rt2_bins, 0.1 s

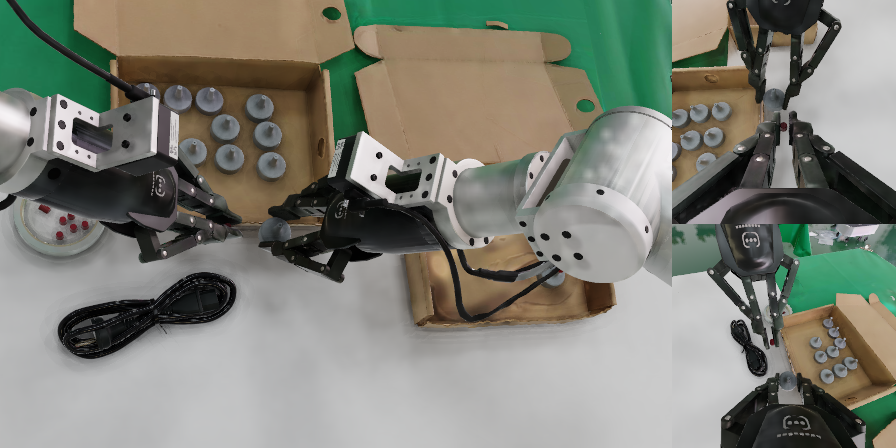R 376 34 82, 18 46 -87, 94 -35 1, 31. L 368 99 135, -6 -71 -71, -100 9 -1, 8. Camera 141 210 865, 28 -28 -92, -11 -96 26

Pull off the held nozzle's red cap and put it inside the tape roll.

0 136 131 128 128 129 105 255 130 143 125 127 129 142 255
